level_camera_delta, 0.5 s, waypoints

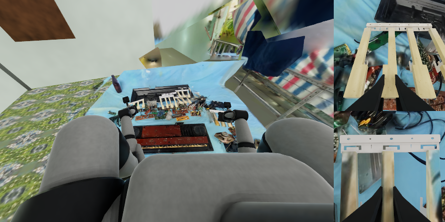R 428 574 475, 13 79 60, 98 -3 -18, 13. L -285 559 553, -14 61 78, 94 -16 29, 14. Base. Camera 662, 0 72 69, 100 0 0

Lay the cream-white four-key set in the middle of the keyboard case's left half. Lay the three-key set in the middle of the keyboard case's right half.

R451482469495473498487 L512500453500539499486 B500500500
